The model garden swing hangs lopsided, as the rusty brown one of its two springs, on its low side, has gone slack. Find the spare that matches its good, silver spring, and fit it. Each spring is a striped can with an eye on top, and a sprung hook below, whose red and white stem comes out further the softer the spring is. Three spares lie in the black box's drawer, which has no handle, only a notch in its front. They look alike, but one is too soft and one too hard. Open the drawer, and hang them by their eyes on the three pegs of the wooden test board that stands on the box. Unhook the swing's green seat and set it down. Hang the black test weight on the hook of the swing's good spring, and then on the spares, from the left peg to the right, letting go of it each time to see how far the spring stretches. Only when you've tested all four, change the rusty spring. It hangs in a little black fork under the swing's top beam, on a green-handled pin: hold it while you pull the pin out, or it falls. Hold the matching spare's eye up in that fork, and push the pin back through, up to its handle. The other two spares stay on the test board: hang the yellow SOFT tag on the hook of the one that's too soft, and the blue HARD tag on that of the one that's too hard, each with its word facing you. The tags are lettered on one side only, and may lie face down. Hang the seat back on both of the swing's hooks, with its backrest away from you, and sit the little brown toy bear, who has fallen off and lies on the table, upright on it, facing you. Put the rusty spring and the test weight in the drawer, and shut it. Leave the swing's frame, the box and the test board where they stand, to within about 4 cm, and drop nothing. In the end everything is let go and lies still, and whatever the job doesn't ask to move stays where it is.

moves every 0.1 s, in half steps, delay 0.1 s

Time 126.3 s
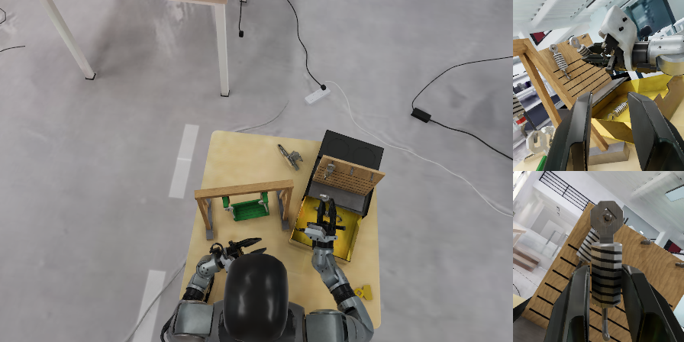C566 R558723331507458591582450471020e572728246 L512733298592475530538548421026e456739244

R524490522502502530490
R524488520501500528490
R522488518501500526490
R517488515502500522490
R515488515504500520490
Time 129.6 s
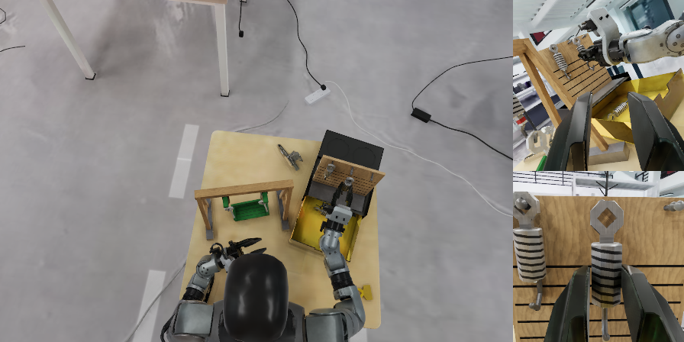C566 R572720341530471591595500469020e569729253 L512733298592475530538548421026e456739244

R498492500
R498494500
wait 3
R500496502
R501496506504500499490
R501496508
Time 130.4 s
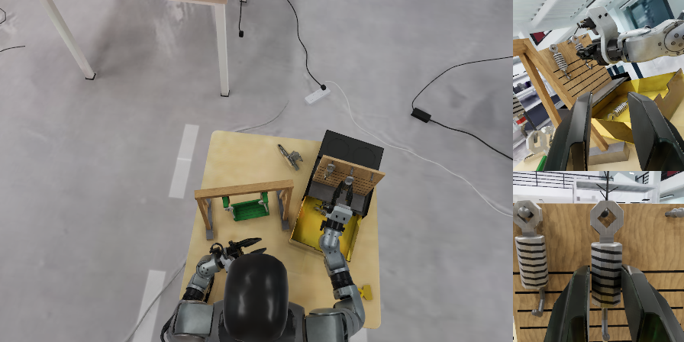C566 R571718342529469591595501470020e569729253 L512733298592475530538548421026e456739244

R503498506
R503498504502502498490
R503498506
R503496507503502495490
R501498506
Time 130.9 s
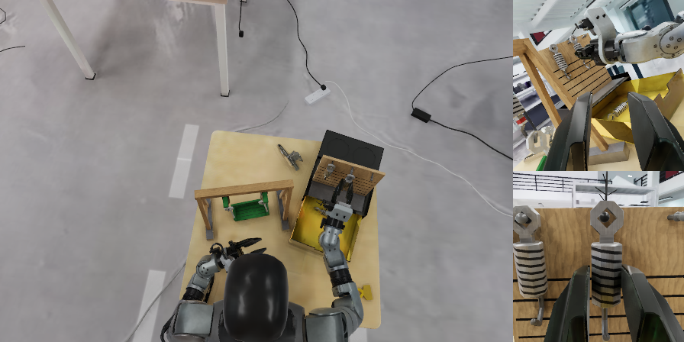C566 R572717343530468590595502469020e568729255 L512733298592475530538548421026e456739244

R500500502
hold
hold
hold
R500500502
R501500504
